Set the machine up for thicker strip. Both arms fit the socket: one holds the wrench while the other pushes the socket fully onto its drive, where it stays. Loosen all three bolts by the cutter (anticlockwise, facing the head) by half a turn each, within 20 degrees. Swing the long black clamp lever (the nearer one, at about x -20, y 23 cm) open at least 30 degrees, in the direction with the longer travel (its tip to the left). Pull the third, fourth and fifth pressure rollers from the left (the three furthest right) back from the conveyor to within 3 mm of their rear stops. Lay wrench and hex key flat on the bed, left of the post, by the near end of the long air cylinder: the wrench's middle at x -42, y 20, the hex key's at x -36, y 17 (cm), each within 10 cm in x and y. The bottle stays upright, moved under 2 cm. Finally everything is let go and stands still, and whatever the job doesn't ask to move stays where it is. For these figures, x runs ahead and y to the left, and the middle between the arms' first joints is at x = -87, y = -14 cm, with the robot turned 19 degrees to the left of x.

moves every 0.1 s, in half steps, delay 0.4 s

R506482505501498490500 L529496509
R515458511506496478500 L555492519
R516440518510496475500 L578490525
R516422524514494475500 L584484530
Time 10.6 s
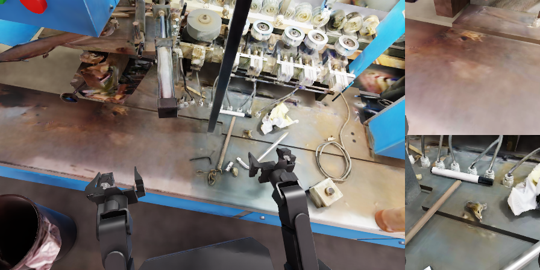C563 R568663318482539590598501520099e602673207 L453661297480535591598502521099e467673181

R510422521512494475500 L576484529
R512428519512494475500 L576484527e529502535
R514420523514492473500 L576490529498506498500e509500537
R520418526513492465500 L574496529494512503500
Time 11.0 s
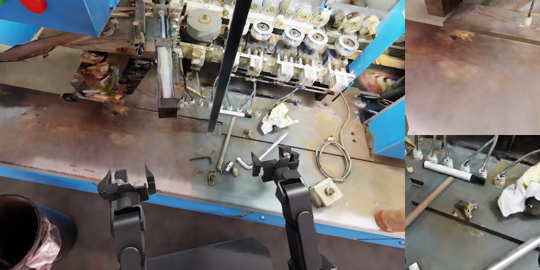C563 R571661319485542589597490521099e606672210 L462661299478536591597503522099e473674184

R523416536515494463500 L560500525489518507494
R520420544515492463500 L552502523487522507494
R519438552513492465493 L540500522487524509492e454492538
R525450562511494463493 L530502519487524509500e442488539
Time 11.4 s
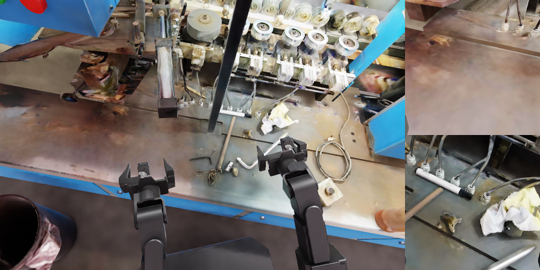C563 R574651322488543590593472525099e612669219 L475658303480536591598503520099e478675190

R528468573507496463491 L521506516485526515492
R527474577507496463495 L523508514483526513495
R529476577507496463492 L523506516485528513492
R529476577505496462495 L517506516485526513495
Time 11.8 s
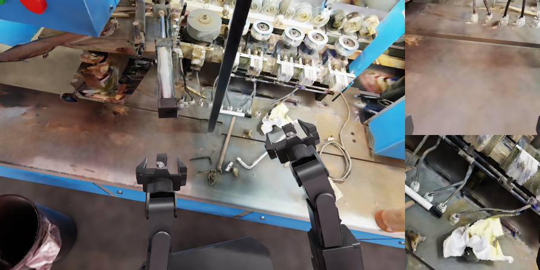C563 R577639330493538592582449527094e620662232 L486659307492544590600508505090e474674197

R531476577505496462492 L513510515483526513491
R531472579507496463495 L515510513481528512495
R533476577505496464492 L511510515483528515492
R533476575505496464495 L511508515483526513495
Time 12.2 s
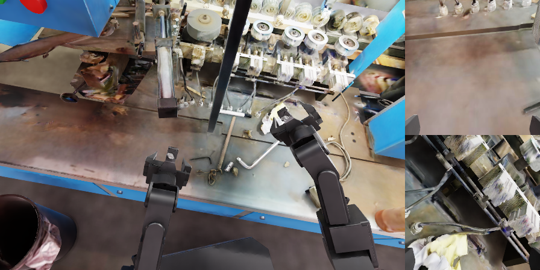C563 R581634343498535594565429528084e626654244 L491660309505554584597516484080e465671204

R535474575507498463492 L511512515481526512491
R535476575505498462495 L513510515483528513494
R533478575503498464492 L509512515483526515491
R537474576505498464495 L509512513481526514495
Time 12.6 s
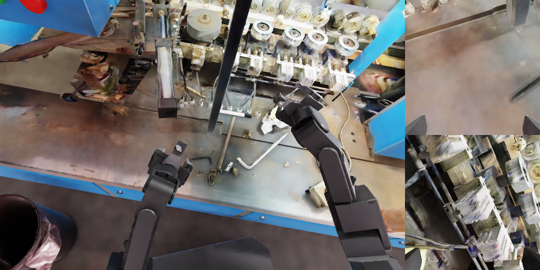C563 R584630357501530595545415527074e630644255 L495662311517565574591520462070e457667212

R537474576505498462492 L513512513481526512492
R539476576505498462495 L509510517483526515495e463450559
R530484547502500478500 L509514515481526514491e460444561
R526494518499504492500 L501516514480526518494
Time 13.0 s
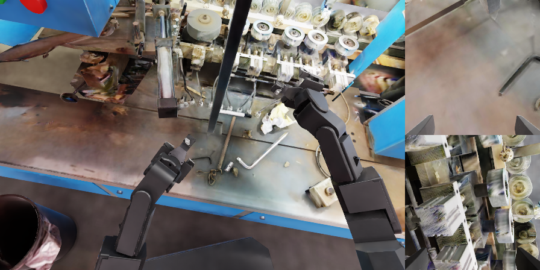C563 R588626371503525597521405524063e632633264 L500663312525575561579520442058e452661221

R516498503 L507514515481526514492
R512498503 L513514515481526512495
R512496503 L515512515481526512492e480430564
R512494503 L521510516481526510495e482422569
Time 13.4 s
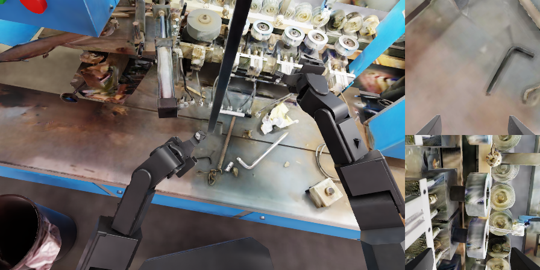C563 R591623382505521598503402521057e631625271 L504665314530584546564518425047e447653233

R506492503 L505514514484526517492
R502492502 L495520516481520514495
R500496500 L507522511481522514492e511432557
L523514514483522511495e519426562
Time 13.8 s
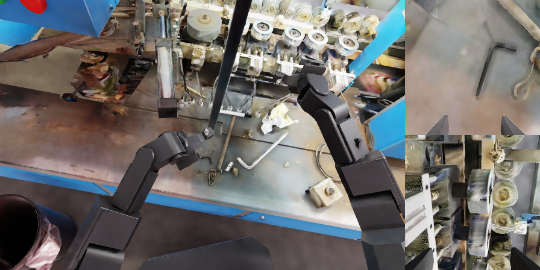C563 R593623382506522597502402522057e632624271 L509666315532591528546511412037e445643243

L513504513491516511500
L507510509494504503500
L510516501496504502500
L512518499496504502500e502464520
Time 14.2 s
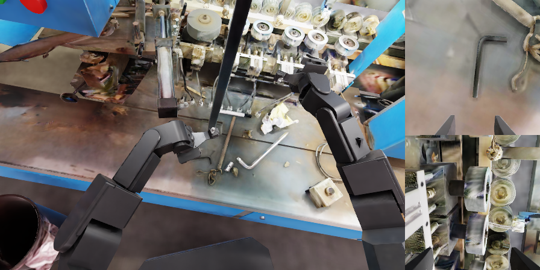C563 R593622382506521597502402521057e632624271 L510670317527596512529504404027e445631253

L516516501496504502500e504456524
L499510506499506508500
L491506511
L498506504
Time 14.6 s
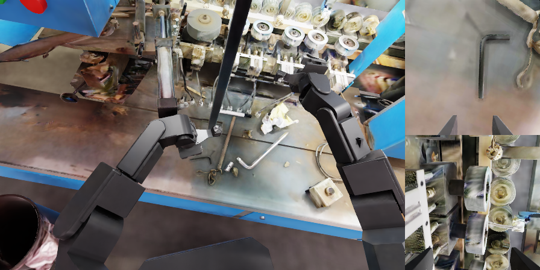C563 R593622382506521597502402521057e632624271 L511671319526596507524501403026e447625259

Le501486508
Le501486508
L496498502
L496494504
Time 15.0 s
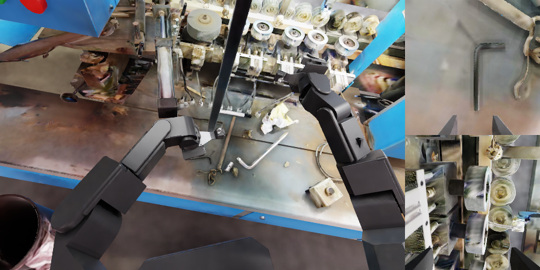C563 R593622382506521597502402521057e632624271 L513673319525597506522500402026e448621261

L498496502
hold
L496498504
hold
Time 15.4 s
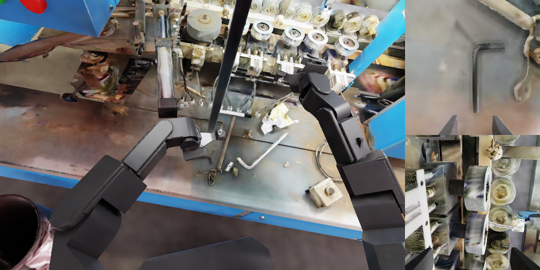C563 R593622382506521597502402521057e632624271 L513675318524597505521500402026e448620262

hold
hold
hold
hold
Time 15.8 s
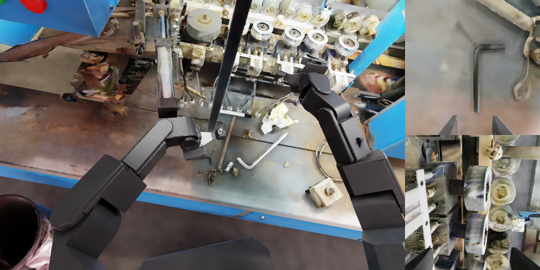C563 R593622382506521597502402521057e632624271 L513674319524597506521500402026e448619262

hold
L510520501498502500494
L516536501498502500494
L514534499
L529528495
L531528495
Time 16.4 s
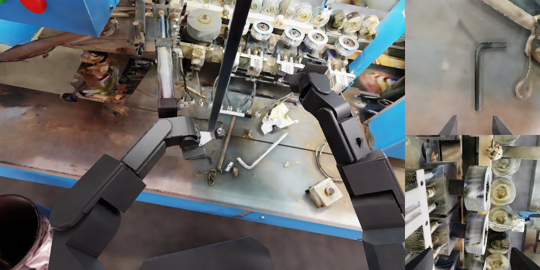C563 R593622382506521597502402521057e632624271 L513674319525597506522500402024e448619262

L527530492e523502510
L523528490e521502508
L519522494
L524518496
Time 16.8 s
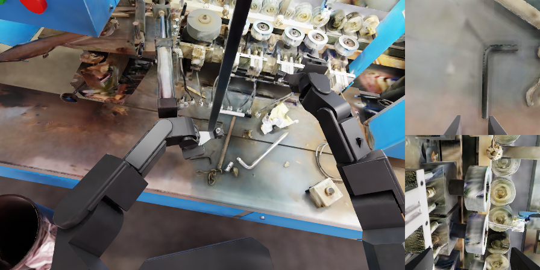C563 R593622382506521597502402521057e632624271 L513678321524597506523501403019e450619263

L524518496
L522518496
L520520496
L521518494
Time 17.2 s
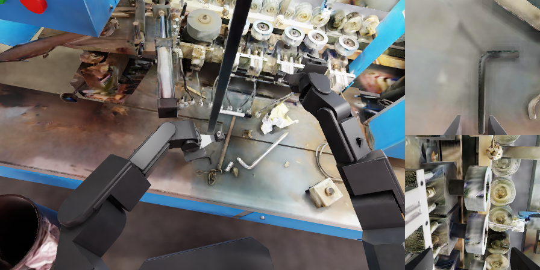C563 R593622382506521597502402521057e632624271 L514682320524597505523499403019e451620263

L521514492
L519510490
L517510491
L519508492
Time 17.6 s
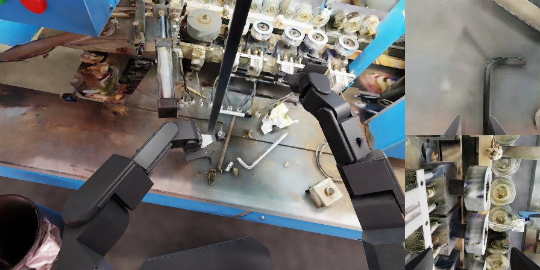C563 R593622382506521597502402521057e632624271 L515684321524597506523500403019e453620264

L517508491
L517506491
L509504495
hold
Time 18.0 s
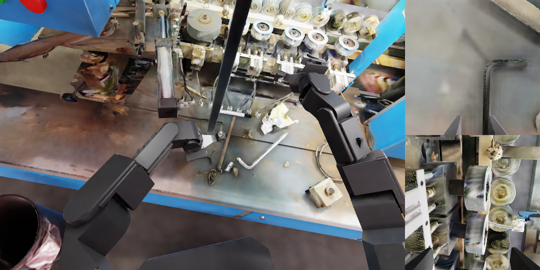C563 R593622382506521597502402521057e632624271 L515685321524597506523500403019e454620264

hold
hold
L502502500
L502506500
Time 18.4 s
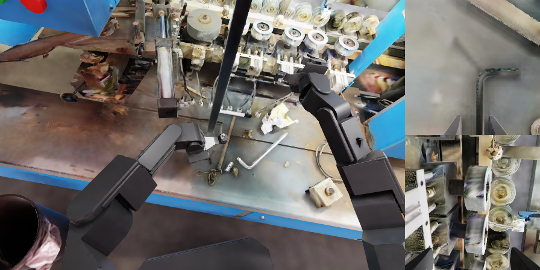C563 R593622382506521597502402521057e632624271 L517686320524597505521500402019e455621264

L502508498
L498510500
L496512502
L496512502
L496512500
L496512500
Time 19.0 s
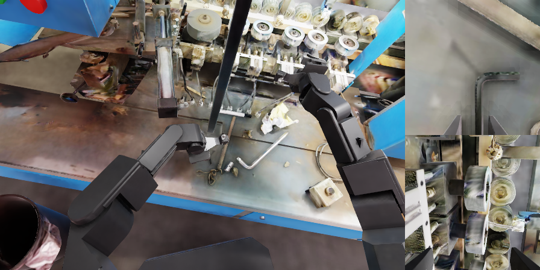C563 R593622382506521597502402521057e632624271 L518686320524597505521500402019e455621264

L496512502
L496512502
L498512500
L496512500
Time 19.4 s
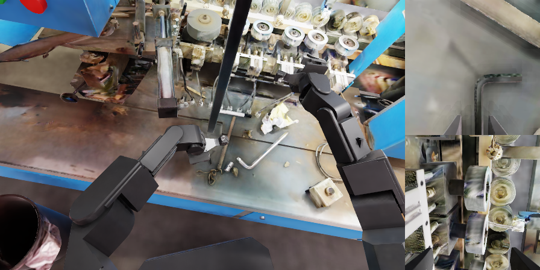C563 R593622382506521597502402521057e632624271 L518688320524597505521500402019e456622264

L496512502
L496510502
L500500500500500500500
hold
